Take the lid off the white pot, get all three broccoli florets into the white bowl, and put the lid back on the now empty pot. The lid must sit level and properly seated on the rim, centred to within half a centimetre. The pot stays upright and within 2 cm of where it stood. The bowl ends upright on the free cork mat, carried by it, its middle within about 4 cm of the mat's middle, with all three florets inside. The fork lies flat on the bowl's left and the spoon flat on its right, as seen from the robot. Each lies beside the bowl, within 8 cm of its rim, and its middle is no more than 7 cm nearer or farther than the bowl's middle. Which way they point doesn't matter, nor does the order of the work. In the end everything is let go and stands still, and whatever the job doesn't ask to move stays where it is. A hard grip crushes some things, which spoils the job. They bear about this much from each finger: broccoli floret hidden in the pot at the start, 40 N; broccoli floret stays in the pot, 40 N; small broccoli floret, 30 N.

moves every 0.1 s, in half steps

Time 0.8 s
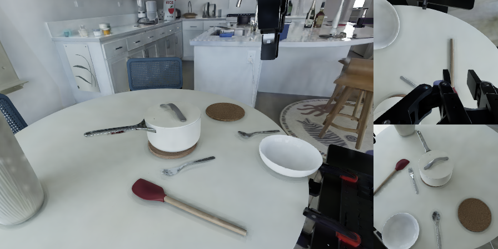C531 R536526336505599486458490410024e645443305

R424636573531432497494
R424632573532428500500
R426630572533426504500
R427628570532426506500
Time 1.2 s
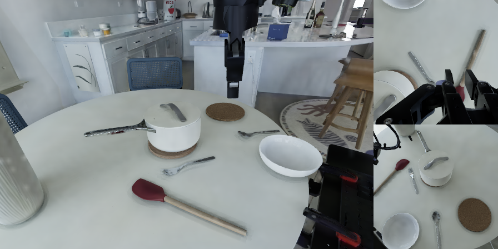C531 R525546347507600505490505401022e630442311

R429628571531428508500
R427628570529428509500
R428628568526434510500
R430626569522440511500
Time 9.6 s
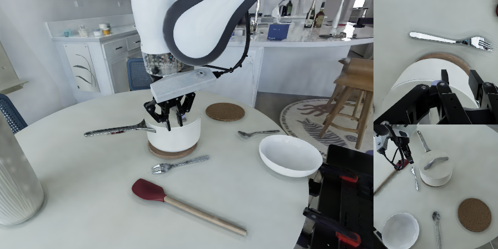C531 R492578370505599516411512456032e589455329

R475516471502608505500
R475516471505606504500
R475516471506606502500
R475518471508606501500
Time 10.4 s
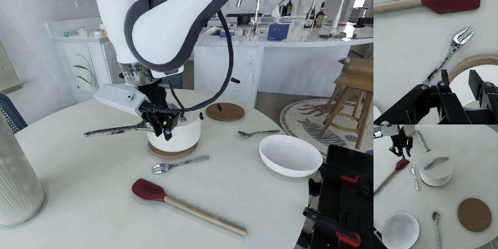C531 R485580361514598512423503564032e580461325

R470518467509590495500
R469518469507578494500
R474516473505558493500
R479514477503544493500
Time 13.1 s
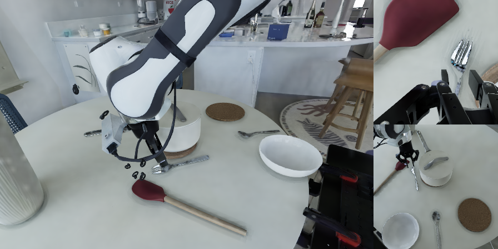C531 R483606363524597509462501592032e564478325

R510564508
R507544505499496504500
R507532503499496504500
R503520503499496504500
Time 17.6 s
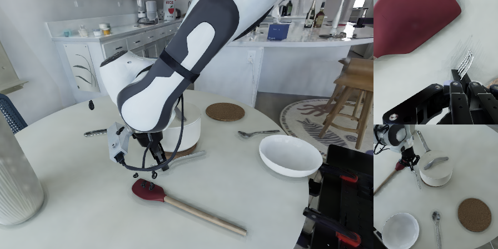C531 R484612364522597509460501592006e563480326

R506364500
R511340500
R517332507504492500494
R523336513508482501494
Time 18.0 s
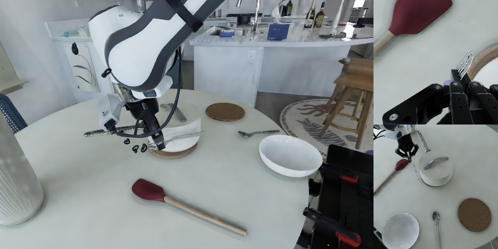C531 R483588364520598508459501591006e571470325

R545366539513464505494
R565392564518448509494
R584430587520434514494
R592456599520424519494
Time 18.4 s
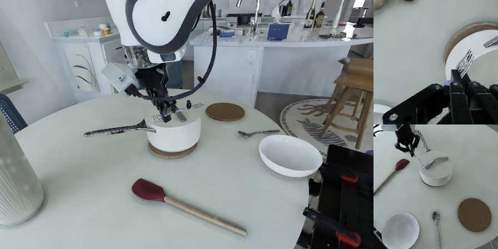C531 R488572374511597519438492578006e584458324

R598476601518418524494
R599486597515414527494
R596490594512410529494
R586490581510414530494
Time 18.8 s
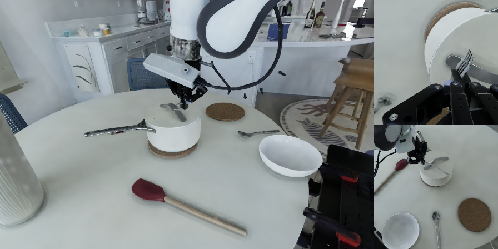C531 R501571390488596525413478545006e598450327

R565488558508434523494
R550488543505444519494
R525488523505462515494
R518488524503462514494
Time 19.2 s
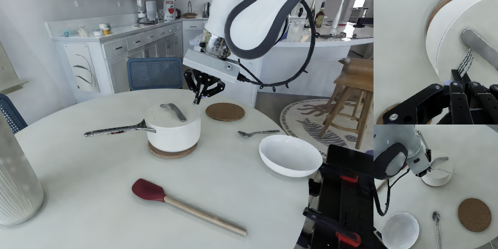C531 R509571397472594521407468520006e606447329

R513490522504470510494
R517490533502468512494
R515492532503472510494
R519492540502468512494
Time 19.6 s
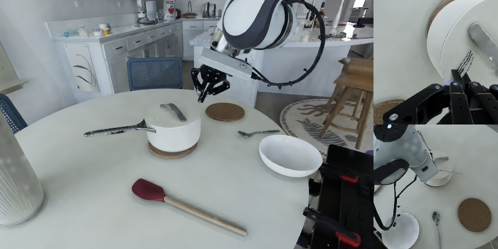C531 R512571401465592516407463506006e608447330

R516490536502470512494
R523492546499464513494
R519490544499462514494
R527488558495450517494
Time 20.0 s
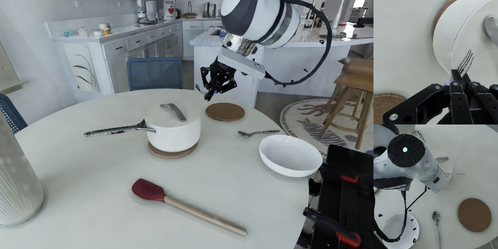C531 R518571406457590509410458491006e609447332

R514484553496456516494
R523488572492444520494
R532494588489432523494
R544518606486424525494
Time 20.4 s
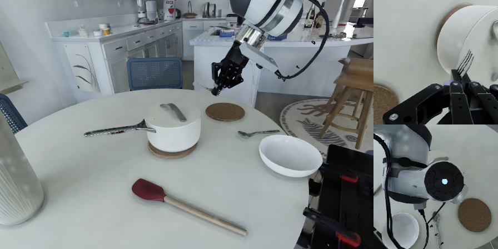C531 R526569412449586491420449468006e611448338

R554540625484424524494
R537582612486434520494
R521616592486442514494
R499654562491460507494
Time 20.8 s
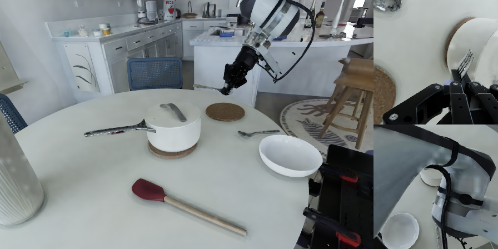C531 R535577425446578469439438450006e609456354

R486674540494476500494
R483670528496486499494
R480654524498492499494
R482620529
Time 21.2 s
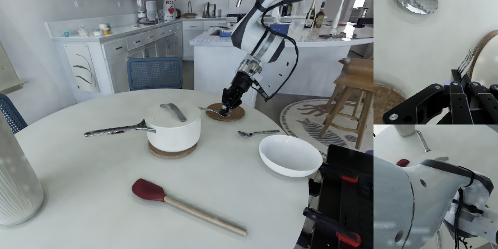C531 R535600425449577462444437447006e602469367

R485592533
R487566533
R487550532
R488534530
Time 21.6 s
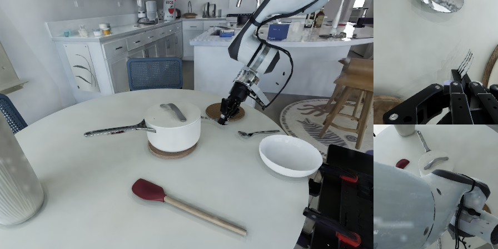C531 R534608426449577462444437447006e600475371

R490526526
R490520524
R492518525
R493516523
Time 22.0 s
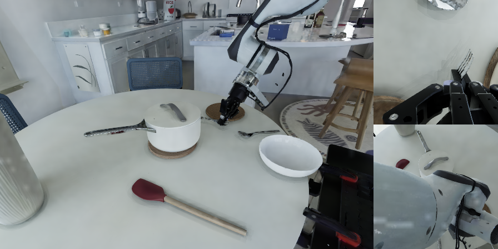C531 R534609426449577462444437447006e600476372

R493516523
R494516519
R495514513
R497508507
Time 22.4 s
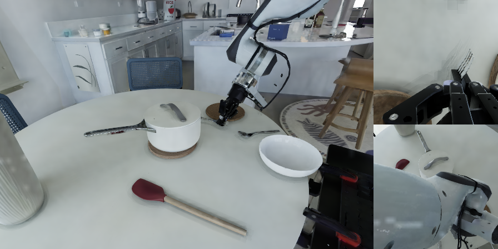C531 R533612429449577463444437446006e599478373

hold
hold
R501496498
R501496496
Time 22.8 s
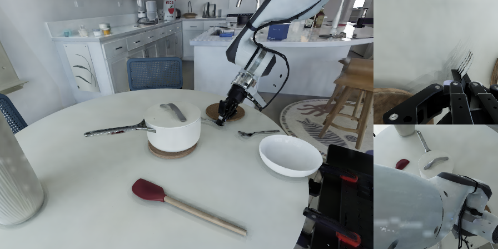C531 R533612429448577463444437446006e599479374

R501496496
R501496496
R503496497
R503496497
R503496497
R503496497
R503496497500500500514
R503496497500500500510
R504496495500500500510
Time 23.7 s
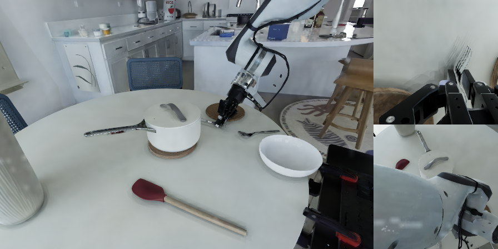C531 R533612430448577463444437446015e599478374

R502496494
R502498494
R502498494
R502500494
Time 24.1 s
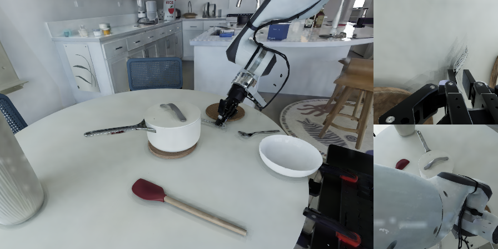C531 R533612430448577463444437446015e599478373

R501500496
hold
hold
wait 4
R507496509
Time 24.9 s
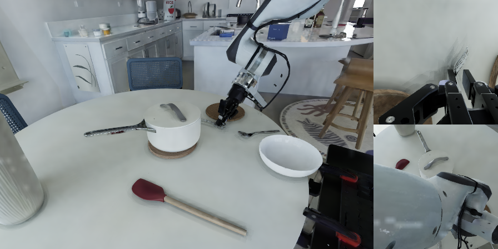C531 R533611429448577463444437446015e599478373

R512492520
R521486530
R526480538
R532454539501496498500
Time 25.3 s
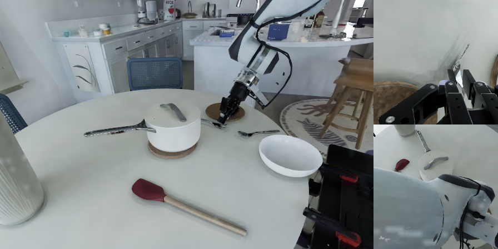C531 R536610432448578465443438446015e601477373

R534426533501492496500
R543408517508472486500
R549400500516454476500
R561410481526436467500
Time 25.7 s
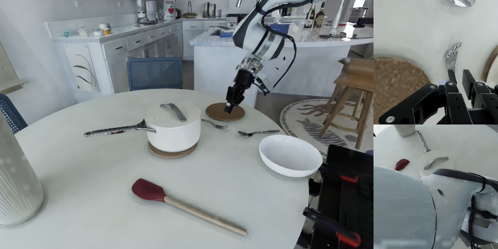C531 R543598435458583463449445434015e603471369

R569422467534424462500
R579442454542418465500
R586454446547412469500
R593462444552412478500
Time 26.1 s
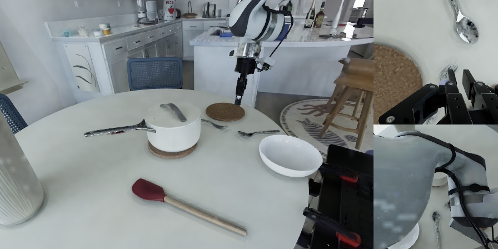C531 R553589430487595471475468409015e604461358

R597464444554412483500
R594464443549424491500
R589462443543434495500
R575466452532452500500
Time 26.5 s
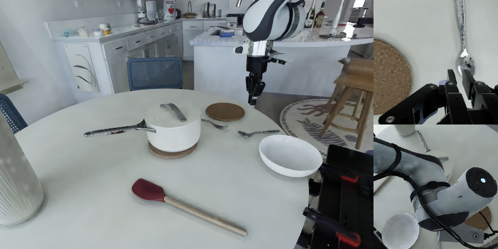C531 R565585423500600492510492401015e610451345

R562470464523464501500
R539478479514478501500
R520484493508488501500
R507490503506494500500
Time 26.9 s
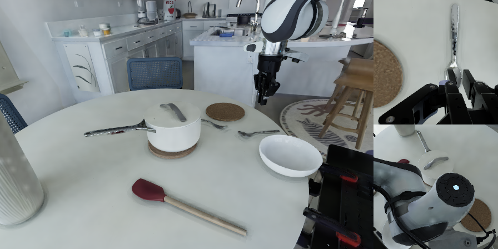C531 R571583418500600498521498402015e617446337

R503494510504496500500
R501496513
R501496513
R501496513
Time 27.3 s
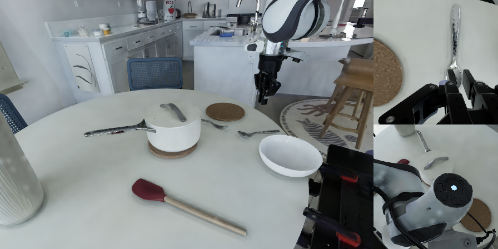C531 R571582419500600499522499402015e617446337

R500496511
R499498508
R498498506
R497498503
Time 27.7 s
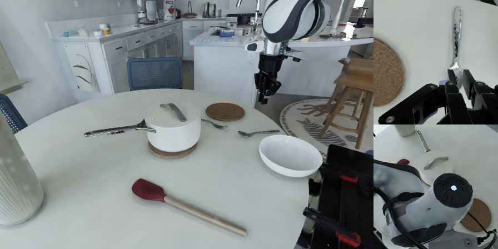C531 R571582419500600500522500403015e617446337

R497498503
R499498504
hold
hold
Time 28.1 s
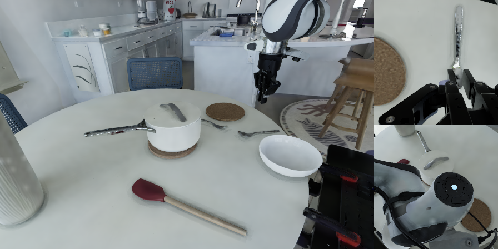C531 R571582420500600500523500403015e617446337

hold
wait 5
R501514496500500500526
R503526493500500500526
R504554484500500500523
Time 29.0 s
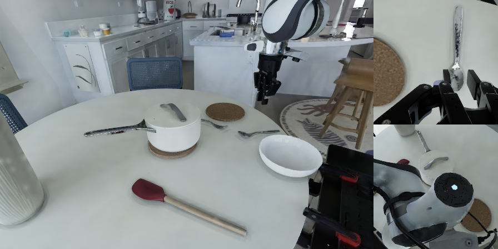C531 R571582420500600500523500403027e617446337

R504580478500500500514
R503608475502498501505
R500626472
R496626477
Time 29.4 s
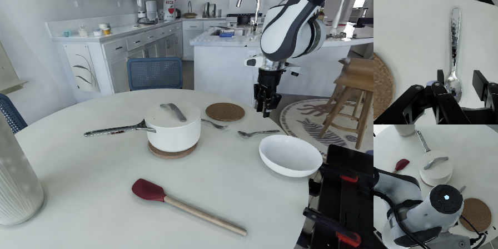C531 R573594417502600500523499403042e612449342

R495618485
R494594493
R496574500
R494552504
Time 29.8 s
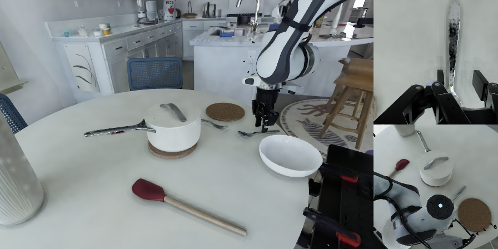C531 R573610414503600499524499403042e605455350

R493540508502502505500
R493524508502502505500
R493516508502502505500
R493510508
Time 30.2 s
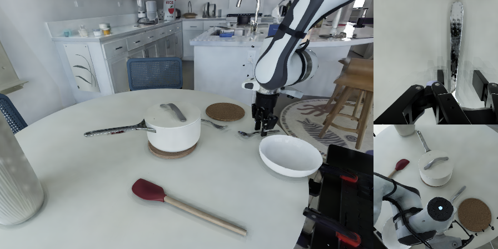C531 R573613414503600499524498403042e603457352

R493506506502502505500
R491506505502502505500
R492506503
R495506502
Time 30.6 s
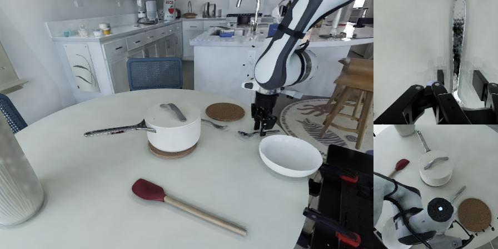C531 R572613415501600500524499403042e603457353

R497506501
R500504500
R500500500
hold
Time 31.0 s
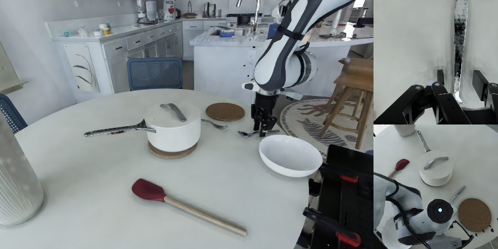C531 R572614415500600500523500403042e603458353

hold
hold
R500498500500500500460
R500498500500500500460
R500498500500500500461
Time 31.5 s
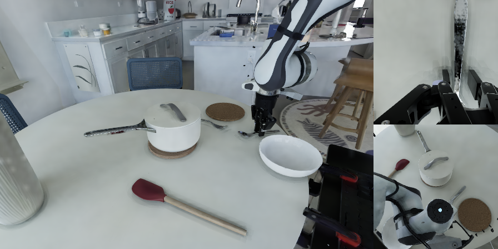C531 R572614415500600500523500403024e603458353

R500498500500500500471
R500498500500500500480
R500498500500500500490
R500498500500500500492
